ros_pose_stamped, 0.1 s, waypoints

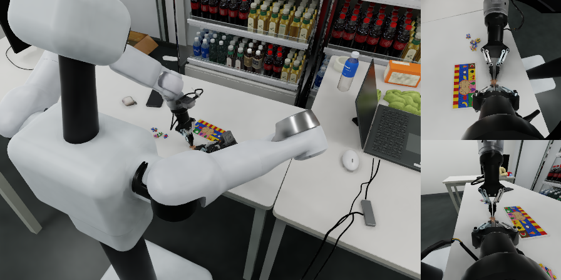R 471 5 9, 21 84 -49, 97 -24 0, 10. L 478 32 11, -4 -26 -96, -98 20 -1, 4. Camera -308 -466 978, 62 32 -71, 46 -89 0
right_pose: {position: {x: 0.4712, y: 0.0052, z: 0.0087}, orientation: {x: -0.681, y: -0.532, z: -0.397, w: 0.308}}
right_gripper: {position: 0.0103}
left_pose: {position: {x: 0.4778, y: 0.0320, z: 0.0114}, orientation: {x: 0.625, y: -0.769, z: 0.087, w: 0.100}}
left_gripper: {position: 0.0035}

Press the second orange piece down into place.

right_pose: {position: {x: 0.4706, y: 0.0043, z: 0.0081}, orientation: {x: -0.680, y: -0.536, z: -0.394, w: 0.310}}
right_gripper: {position: 0.0088}
left_pose: {position: {x: 0.4763, y: 0.0333, z: 0.0104}, orientation: {x: 0.626, y: -0.768, z: 0.085, w: 0.103}}
left_gripper: {position: 0.0039}
